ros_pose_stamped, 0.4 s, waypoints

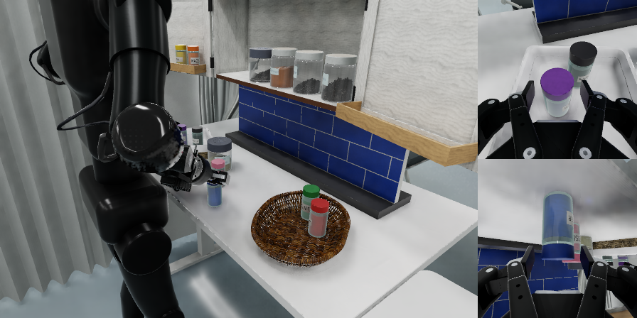R 206 -98 83, 65 46 -61, -58 81 0, 62. L 328 373 91, 82 -27 -51, -31 -95 -1, 63. Camera -215 -819 519, 53 75 -41, 82 -58 0
right_pose: {position: {x: 0.2059, y: -0.0978, z: 0.0833}, orientation: {x: -0.273, y: 0.854, z: 0.135, w: 0.421}}
right_gripper: {position: 0.0620}
left_pose: {position: {x: 0.3276, y: 0.3728, z: 0.0907}, orientation: {x: 0.857, y: -0.139, z: 0.491, w: 0.076}}
left_gripper: {position: 0.0631}

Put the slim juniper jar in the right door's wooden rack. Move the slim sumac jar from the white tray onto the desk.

right_pose: {position: {x: 0.2149, y: -0.0900, z: 0.0726}, orientation: {x: -0.270, y: 0.853, z: 0.140, w: 0.424}}
right_gripper: {position: 0.0227}
left_pose: {position: {x: 0.3384, y: 0.3688, z: 0.0811}, orientation: {x: 0.856, y: -0.139, z: 0.493, w: 0.077}}
left_gripper: {position: 0.0227}
